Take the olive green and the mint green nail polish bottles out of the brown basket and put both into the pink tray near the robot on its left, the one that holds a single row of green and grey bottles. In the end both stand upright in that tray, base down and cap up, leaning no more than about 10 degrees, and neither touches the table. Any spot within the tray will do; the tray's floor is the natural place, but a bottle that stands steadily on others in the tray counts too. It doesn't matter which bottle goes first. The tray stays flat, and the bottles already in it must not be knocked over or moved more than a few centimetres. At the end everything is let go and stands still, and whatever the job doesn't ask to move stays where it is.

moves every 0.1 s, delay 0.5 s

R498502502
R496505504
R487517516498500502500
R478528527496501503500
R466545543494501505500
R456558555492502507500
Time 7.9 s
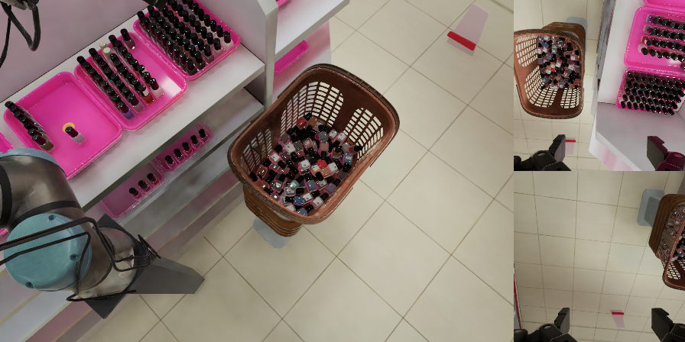C570 R607586239531587538420502560088 L461586349531587539422500563087

R449568564491502508460
R443574570490502508460
R440577573489502508460
R439578574489502508490
R438579575489502508463
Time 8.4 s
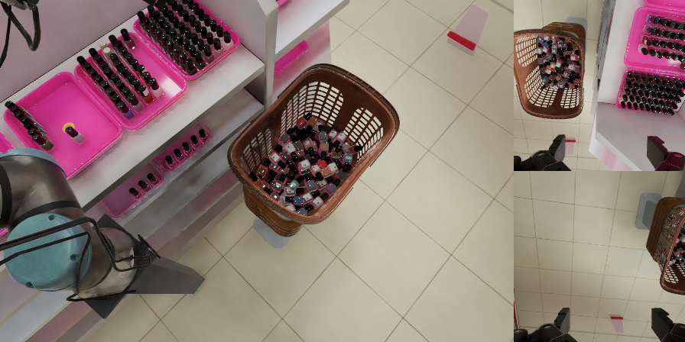C570 R602593247529589535421502561088 L461586349531587539422500563087

R437579575489502508478
R437580575489502509490
R437580575489502509490
R437579575490502509500
R437579575490502509500
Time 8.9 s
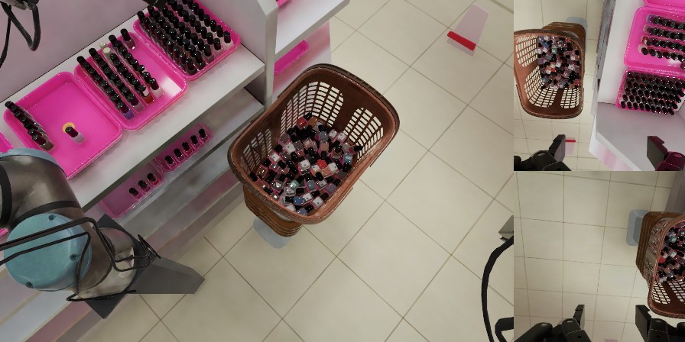C570 R585615268521595525422501562047 L461586349531587539422500563087

R437583575490502509500
R437586575490502509500
R436601574490503509500
R436614573490503509500
R435634571490502509500
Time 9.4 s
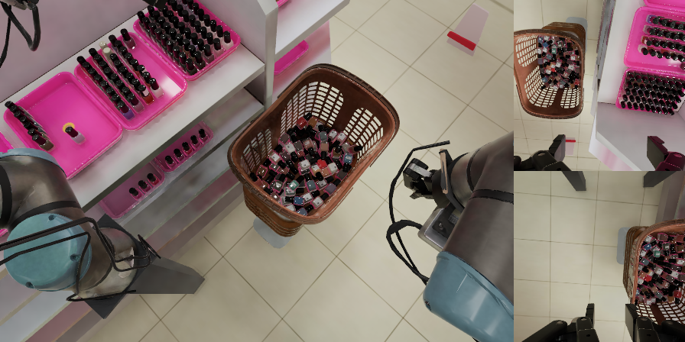C570 R567639291512598514423500564037 L461586349531587539422500563087

R435648569490502509500
R440652560491502508500
R445652552492502507500
R458640535494501505500
R469627521496501504500
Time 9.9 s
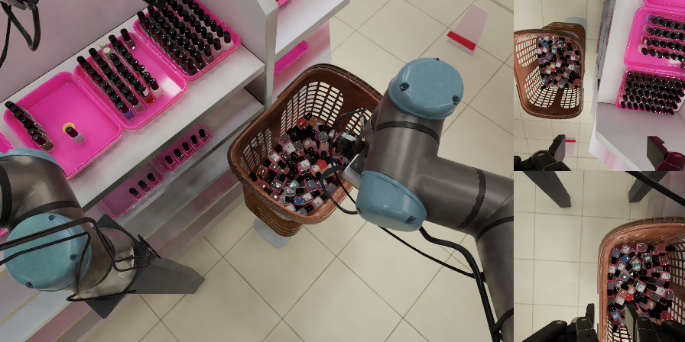C570 R548668313502600503425500566037 L461586349531587539422500563087

R479609510497500502500
R486595502
R491573499
R495555498
R497536498
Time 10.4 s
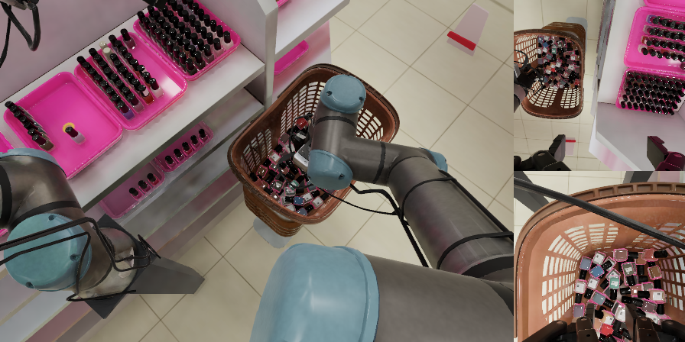C570 R532712329495600495426500567037 L461586349531587539422500563087

R498521499
R499512500
R499506500
R499503500
hold
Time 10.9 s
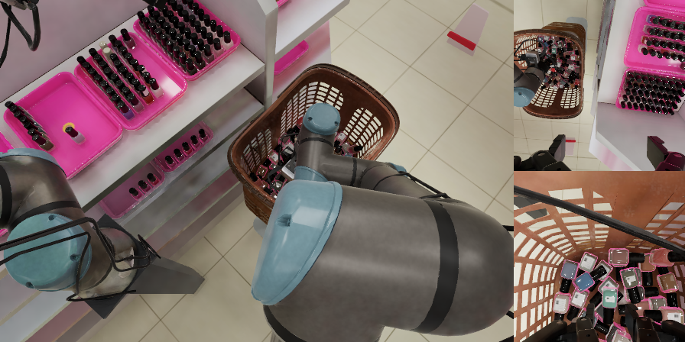C570 R529735330494600493426500567037 L461586349531587539422500563087

hold
hold
hold
hold
R501502501500501500500
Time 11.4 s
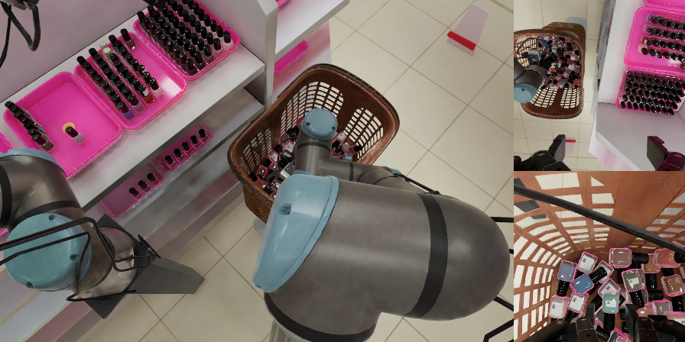C570 R529738329494600493426500567037 L461586349531587539422500563087

R501504502
R502513506500504500500
R503522509500506500500
R502535508500506500500
R501544507500505500500
R500547503500504500500
R499546501
R499536500
R499526499
R500515499
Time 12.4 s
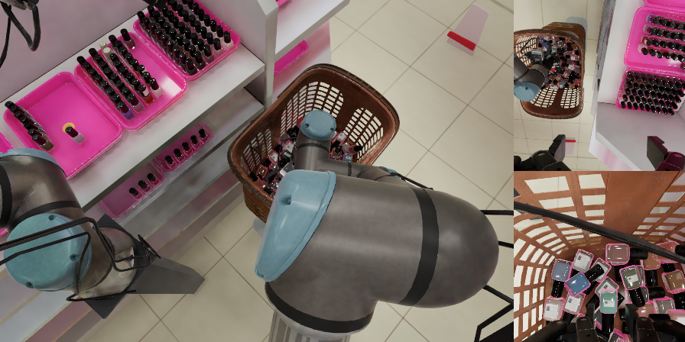C570 R529744331494600493429500570037 L461586349531587539422500563087

R500508499
R500504500500500500463
R500502500500500500463
R500502500500500500463
hold
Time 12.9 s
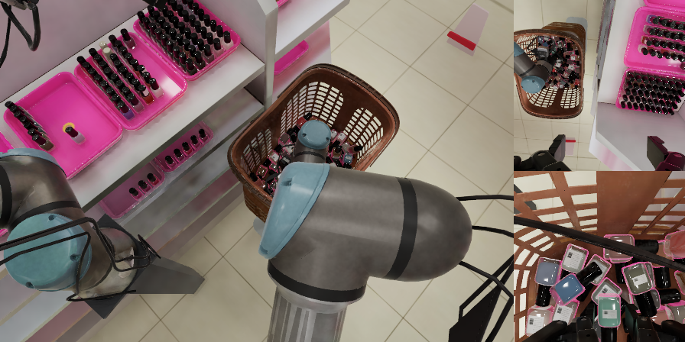C570 R529756332494600493430500572037 L461586349531587539422500563087

R500501500500500500474
R500500499500500500475
R500500499500500500475
R500497499 L501502500
R501493499 L503505499498500499500
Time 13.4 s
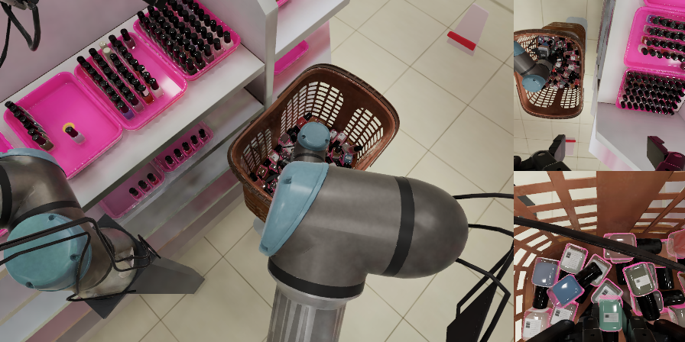C570 R529757332494600494430500572026 L461586349531587539422500563087

R502475500 L509518498493501498500
R503456501 L516530496488502496500
R505429505 L525548495482504494500
R506410506 L532561493477505492500
R507395506500492500490 L537571492473506490460
R507386506501485500490 L540577491471506489460
R504381504504468503490 L541580491469506489460
R500379503507454506490 L542581491469506488490
R491378499515440510490 L542582490468506488460
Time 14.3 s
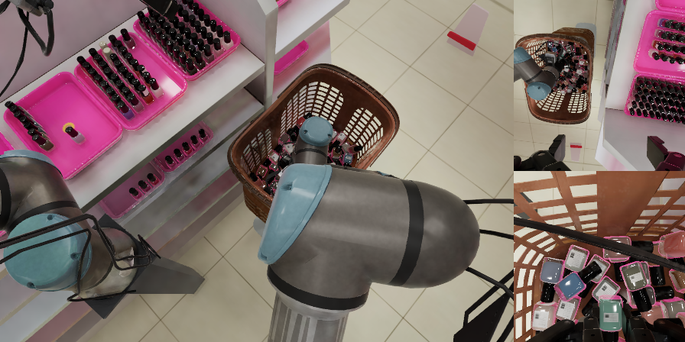C570 R529746332494600493430500572025 L466594348535589528424509564087

R482377497522430515490 L543582490468506488474
R474384493532425517490 L545584488468506489487
R468390491539423518490 L546586487469506489490
R463412489547424516490 L547585484472505490495
R460431487554425513490 L547583482474505491500
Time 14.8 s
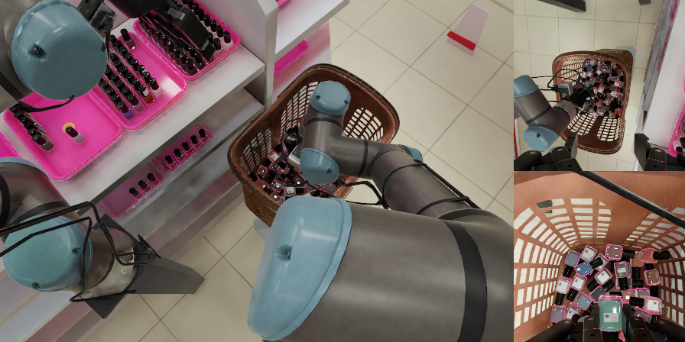C570 R530712334492600495413495549025 L478618345545589498430537561050

R461453487555433510490 L540569483480503493500
R463470487554442507490 L533556483486503495500
R472482489543457504490 L523538487491502497500
R480489491532471502490 L515525490495501498500
R488493494520483501490 L509514494
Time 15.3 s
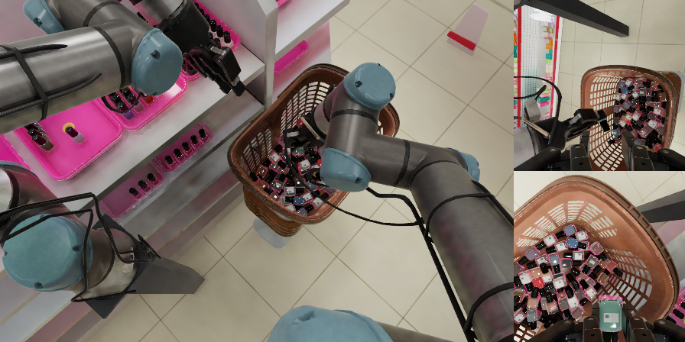C570 R521681332469594516408475470025 L493643342554578468439562549037

R494495496511491500490 L505508496
R497497498506495500490 L502504498
R499498499503498500490 L501502499
R500498499
hold
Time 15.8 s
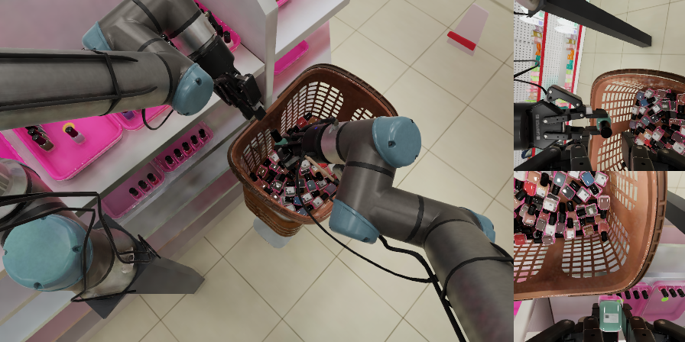C570 R512674329450579537437496423025 L501656338556571458443571543037

hold
hold
hold
hold
hold
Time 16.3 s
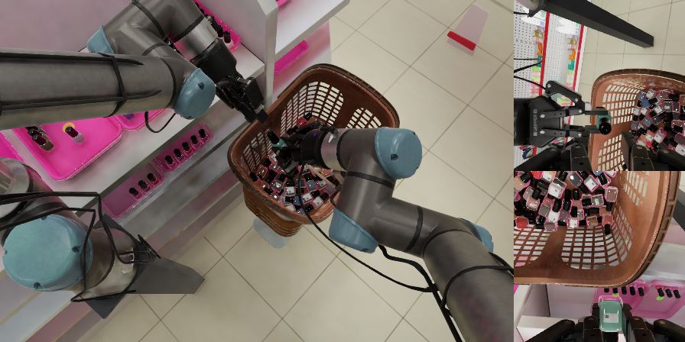C570 R511674329448576539440500420025 L501657337557571457444571542037

hold
L502502499
L503504497
L510514492
L517522487
L522530483
L526534480
L522529483
L517523486
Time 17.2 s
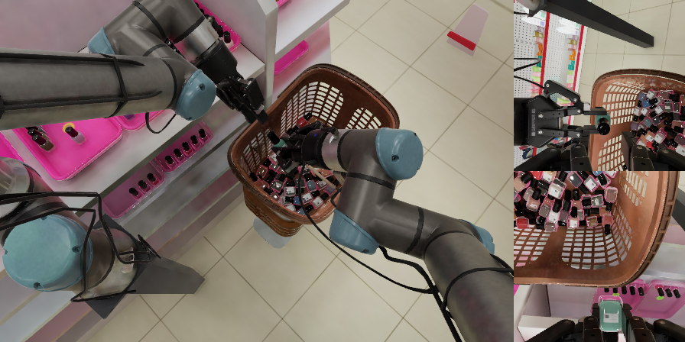C570 R512673329449577539440500420025 L502658337557570457444571542037

L511515491
L506508495
L503505498500500500462
L502502499500500500462
L501502500500500500462
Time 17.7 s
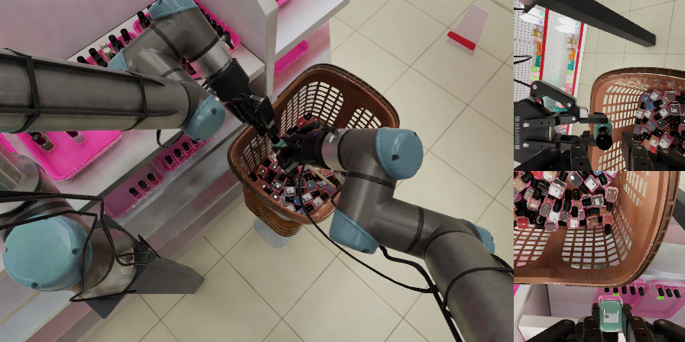C570 R512673329449577539440500420025 L508667332557570457444571542037

hold
L500501500500500500471
L500500500500500500481
L500500500500500500481
L500500500500500500481
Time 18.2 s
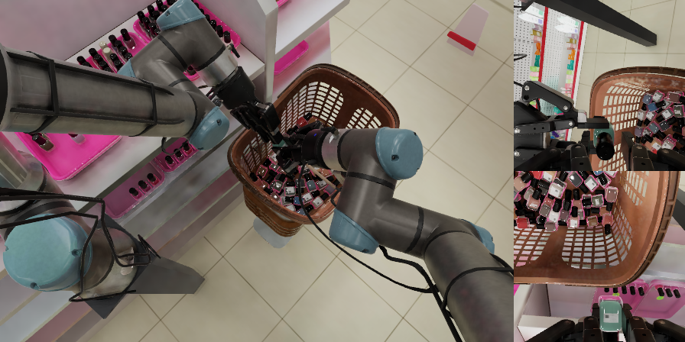C570 R512673329449577539440500420025 L510669330557570457444571542028

R500499500500500500514 L499499501
R500499500500500500511 L498498501
R500499500500500500512 L492490506
R500499500500500500511 L486482511
R501500501499502498509 L475468520
R502501503498505497500 L466456526
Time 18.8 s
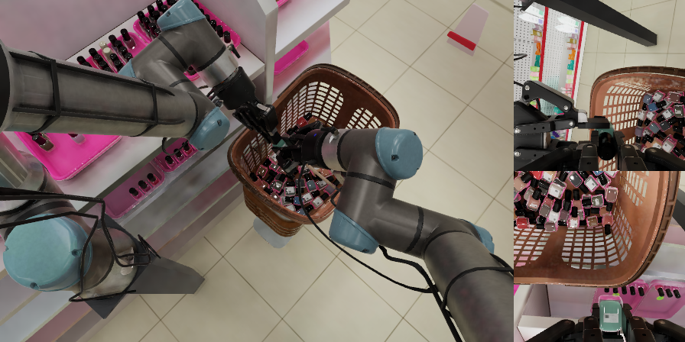C570 R512674329449577539440500420025 L510669330557570457444571542019

R506505509492518491500 L454452530501500500490
R511508516486530485500 L444451531502500501490
R516519522475547480500 L428460528504501504490
R520529527466560476500 L414470525506501507490
R521550526456570479500 L399481521510502511490
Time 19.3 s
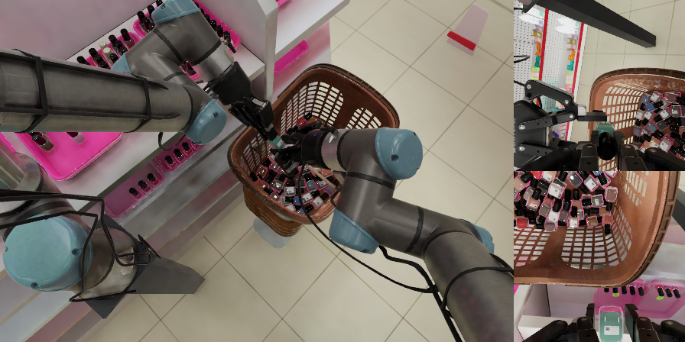C570 R512674329449577538439500420037 L506664333556570457444571542019

R520567524450576482500 L389489519512503514490
R517584519448576489500 L381494517514504516490
R514597515447575495500 L377496516516504517490
R508604507454564500500 L375497515516505518490
R504606500462553503500 L374498515517505518490
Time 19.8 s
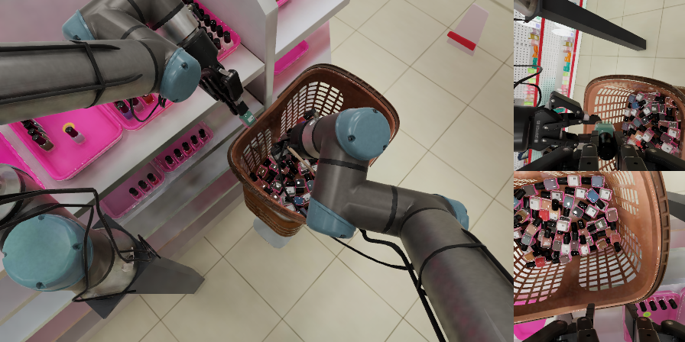C570 R515678334475590535416497446037 L489654341554573458442568544019

R498604491474536504500 L374498515516505519490
R495601485484523503500 L374498515516504519490
R493589483491513502500 L374498516516504519490
R493579483496507501500 L373498516517504519490
R494558487498503500500 L373500516517504519490
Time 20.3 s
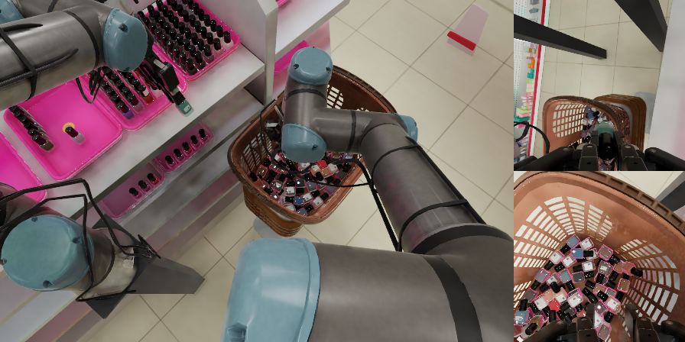C570 R520706340494599489404497526037 L450652347538588470433548556019

R496542489 L373501516517504519490
R497526493 L375505515515504517490
R498515495 L377508514513503516490
R499509497 L392509511509502512490
R499506497 L407510509506502508490
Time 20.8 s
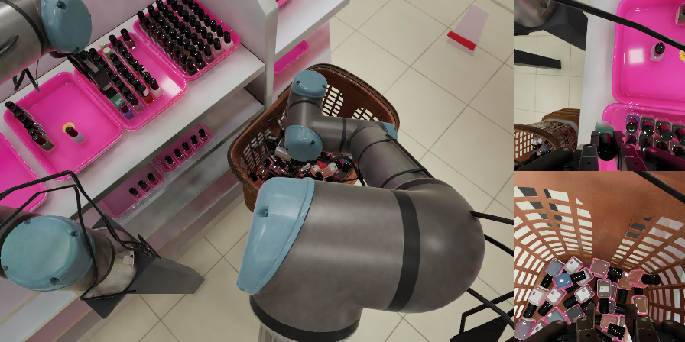C570 R518730337488597478411499545037 L417652352520596483429527565019

R500504498 L432508506503501505490
R500503498 L454505504502501503490
R500503498 L472503502
R500502499 L485501501
L492500501
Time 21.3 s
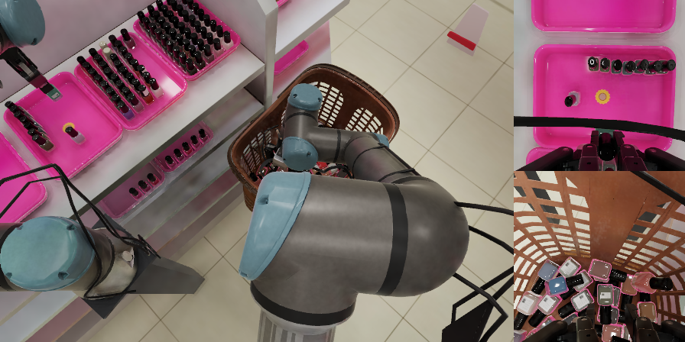C570 R518738335488597477411500545037 L378655357502600498429503570019

L496499501
L497498501
L498498501
hold
hold
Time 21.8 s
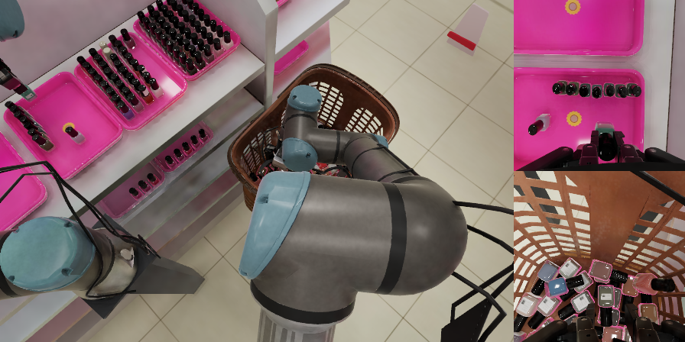C570 R518739334488597477411500545037 L367656358500600499429500571019

hold
hold
hold
R500501499 L501502500
R500502499 L501503501
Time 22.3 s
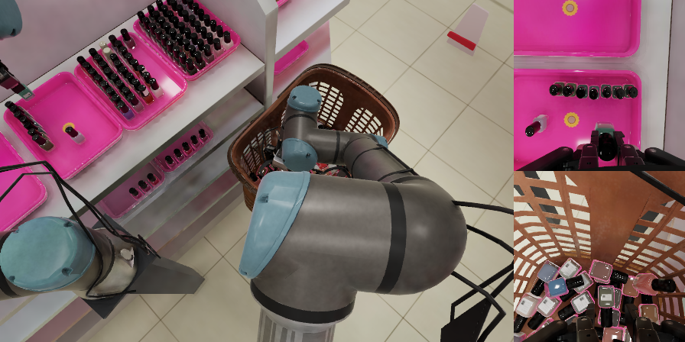C570 R518739334488597477411500545037 L366656358500600500429500571019

R499511496 L501510502
R498520494 L501517504
R496533490 L501529503
R495542488 L501538503
R494544488 L501546502
R494543488 L501550501
R495534490 L501547500
R496525492 L501542500
R498516495 L501531499
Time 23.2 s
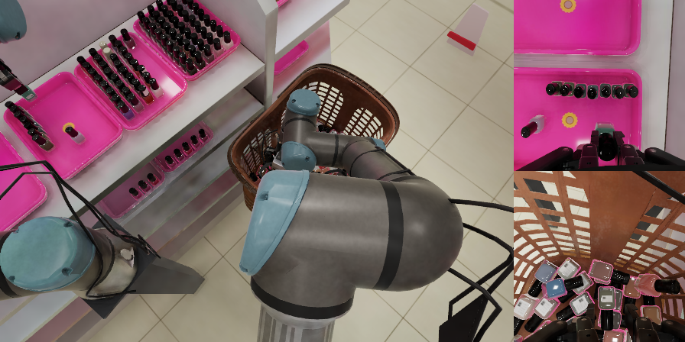C570 R517744333488597477411500545037 L366660359500600500429500571019

R499509496 L501522499
R499506497500499500463 L501513499
R499504498500499500463 L501508500
R499503498500499500463 L501504500
R500502498 L500503500
